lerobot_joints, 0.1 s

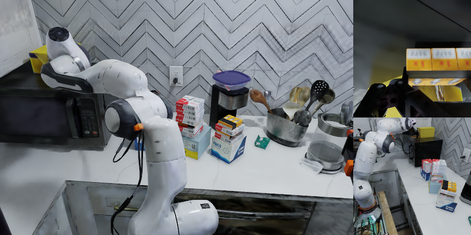R joints 12 27 35 -69 -33 135 24, 686 492 358, 62 32 -72, -46 89 0, 73. Camera -502 21 835, 86 -5 -51, -5 -100 1
{"j1.pos": 12.2, "j2.pos": 26.6, "j3.pos": 35.0, "j4.pos": -68.7, "j5.pos": -32.6, "j6.pos": 134.6, "j7.pos": 23.7, "grip.pos": 83}

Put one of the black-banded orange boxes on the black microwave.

{"j1.pos": 12.3, "j2.pos": 27.1, "j3.pos": 35.0, "j4.pos": -68.4, "j5.pos": -32.7, "j6.pos": 134.7, "j7.pos": 23.6, "grip.pos": 38}
